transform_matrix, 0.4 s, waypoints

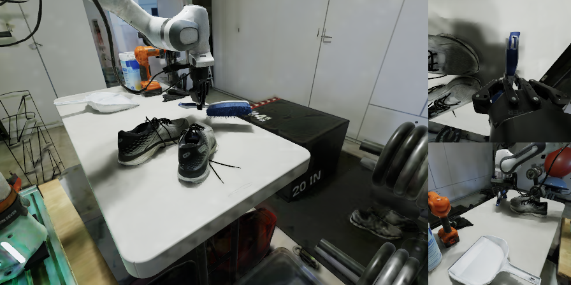R 674 62 69, 1 1 -100, 93 38 2, 23. Camera 134 -600 403, 58 63 -51, 73 -69 -3
matrix: -0.376 0.926 0.011 0.674 0.926 0.376 0.015 0.062 0.010 0.016 -1.000 0.069; gripper: 0.023

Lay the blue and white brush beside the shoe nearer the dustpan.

matrix: -0.378 0.926 -0.004 0.664 0.926 0.378 -0.001 0.058 0.001 -0.004 -1.000 0.075; gripper: 0.000
